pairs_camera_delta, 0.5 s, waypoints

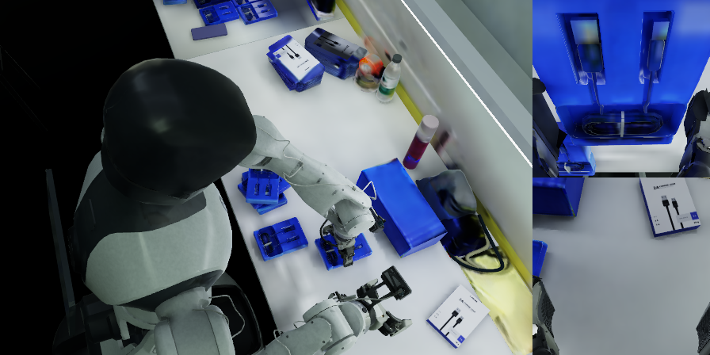R 306 304 1134, 72 -4 69, 48 75 -46, 120. L 218 213 1405, -1 51 86, 36 81 -47, 103. Camera 1348, 0 -51 -86

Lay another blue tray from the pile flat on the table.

L: position x=-9 y=+17 z=+21 rotation rx=-0.1 ry=+0.0 rz=+0.1 grip=-12
